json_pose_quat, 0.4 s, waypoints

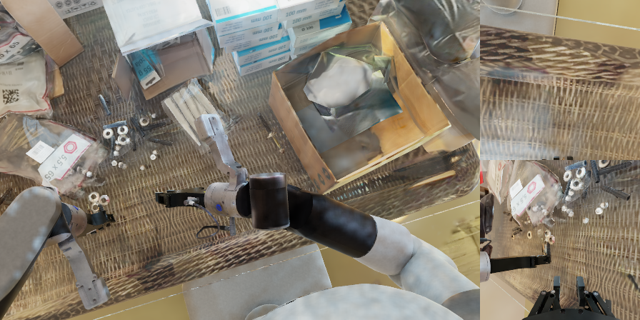R 340 140 103, 33 67 -66, 7 -72 -69, 21. L 330 315 9, 0 1 -100, -19 98 1, 9. Camera 183 36 932, 22 -6 -97, -26 -96 0
{"right": {"position": [0.340, 0.140, 0.103], "rotation": [0.375, -0.912, 0.031, -0.166], "gripper": 0.021}, "left": {"position": [0.330, 0.315, 0.009], "rotation": [0.001, -0.094, 0.996, 0.003], "gripper": 0.009}}

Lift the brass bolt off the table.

{"right": {"position": [0.340, 0.141, 0.103], "rotation": [0.376, -0.911, 0.031, -0.165], "gripper": 0.020}, "left": {"rotation": [0.000, -0.090, 0.996, -0.001], "gripper": 0.000}}
